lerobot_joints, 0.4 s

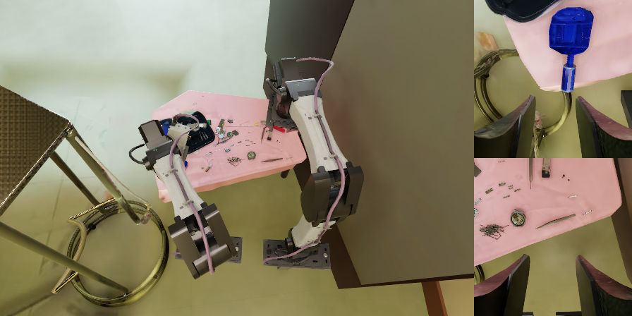R joints 13 96 94 -64 6 18, 352 -61 188, 41 0 -91, -9 -100 -4, 46. L joints 32 69 50 -43 7 42, 221 286 104, 44 15 -89, -13 -97 -23, 40. Camera -136 42 906, 46 3 -89, 7 -100 0
{"right_j1.pos": 13.2, "right_j2.pos": 96.0, "right_j3.pos": 93.6, "right_j4.pos": -64.1, "right_j5.pos": 5.9, "right_j6.pos": 17.9, "right_grip.pos": 53, "left_j1.pos": 32.4, "left_j2.pos": 69.3, "left_j3.pos": 49.7, "left_j4.pos": -43.4, "left_j5.pos": 6.8, "left_j6.pos": 41.8, "left_grip.pos": 46}

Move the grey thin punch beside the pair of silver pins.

{"right_j1.pos": 14.2, "right_j2.pos": 106.5, "right_j3.pos": 92.6, "right_j4.pos": -53.6, "right_j5.pos": 6.0, "right_j6.pos": 21.6, "right_grip.pos": 29, "left_j1.pos": 32.8, "left_j2.pos": 69.4, "left_j3.pos": 47.9, "left_j4.pos": -42.3, "left_j5.pos": 7.1, "left_j6.pos": 42.1, "left_grip.pos": 46}
